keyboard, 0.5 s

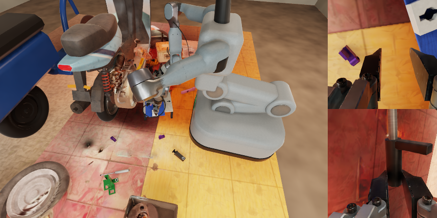R -126 953 1147, -76 65 -2, -64 -76 -5, 15. L -52 938 755, -9 99 10, 28 -7 96, 29. Camera 1126, 0 76 65, 100 0 0

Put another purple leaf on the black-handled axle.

R> x15 L> d16 f64 s83 k4 q29 l5 x1
